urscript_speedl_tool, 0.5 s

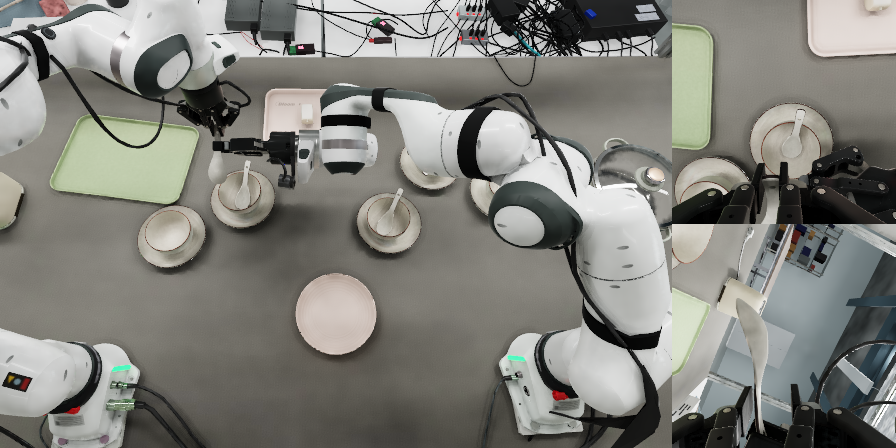R -240 780 515, -100 -3 -2, 4 -90 -44, 36. L -248 771 554, 0 100 -1, 100 0 -1, 16. Camera 1039, 3 92 39, 100 -3 0

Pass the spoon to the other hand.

speedl(in_tool([0.001, -0.001, 0.000, 0.00, 0.00, 0.00]), a=5) # right
rq_move(151) # right
speedl(in_tool([0.000, 0.000, 0.000, 0.00, 0.00, 0.00]), a=5) # left
rq_move(254) # left
